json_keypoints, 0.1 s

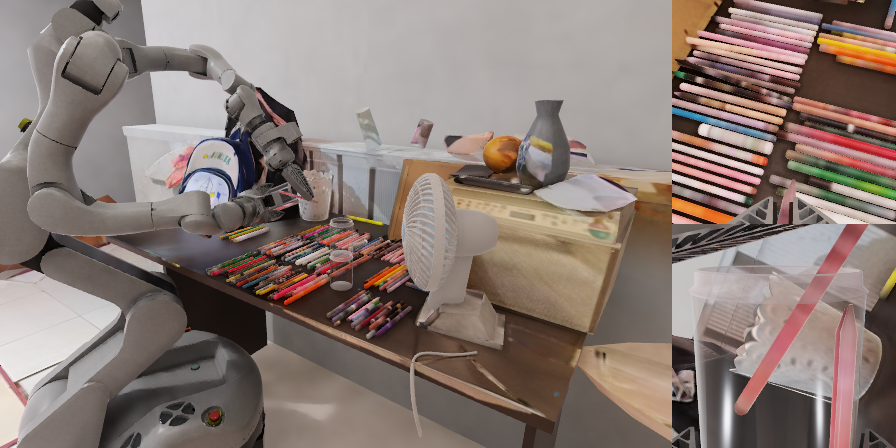R 420 -20 139, 69 72 -10, 22 -34 -91, 82. L 490 -123 168, 42 -45 -79, -74 -68 -1, 6. Camera 2 -1239 469, 44 85 -31, 89 -46 0
{"right": {"points": [337.9, -107.0, 150.2, 408.7, -3.2, 185.4, 431.7, -37.6, 91.7]}, "left": {"points": [438.8, -69.3, 262.3, 479.9, -132.2, 167.8, 499.3, -114.4, 168.1]}}

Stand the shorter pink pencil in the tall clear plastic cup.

{"right": {"points": [337.8, -107.0, 150.1, 409.2, -4.1, 183.0, 431.0, -36.8, 94.0]}, "left": {"points": [435.9, -70.1, 261.5, 476.7, -132.7, 166.9, 494.9, -116.1, 166.9]}}
